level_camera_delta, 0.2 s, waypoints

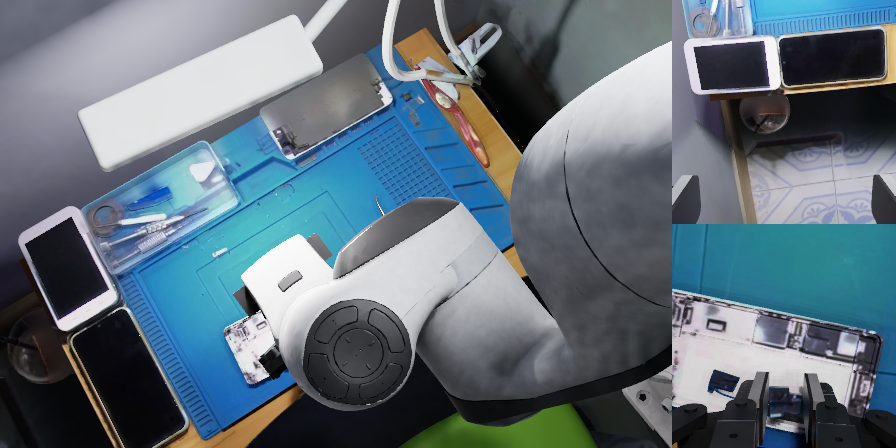R -26 814 69, -12 98 14, 79 1 61, 18. L -301 545 58, -1 100 -2, 43 -1 -90, 85. Camera 859, 0 98 22, 100 0 0

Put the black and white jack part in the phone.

R503498502501500500482
